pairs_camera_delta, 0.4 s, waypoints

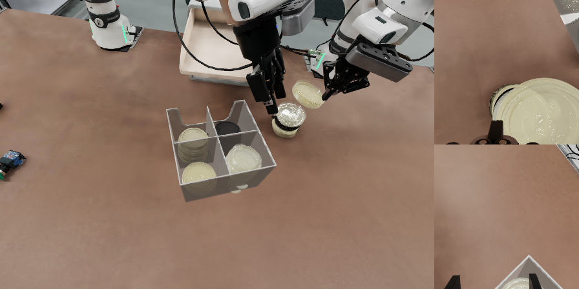R 130 -91 453, 40 77 50, -45 64 -63, 64. L 306 -137 583, -26 56 79, -93 -35 -6, 1. Camera 567, 9 -58 -81

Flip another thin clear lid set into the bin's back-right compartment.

R: position x=+46 y=-71 z=-30 rotation rx=+33.3 ry=+43.8 rz=+2.9 | L: position x=+23 y=-4 z=-100 rotation rx=+6.9 ry=-29.9 rz=+12.6 grip=-1
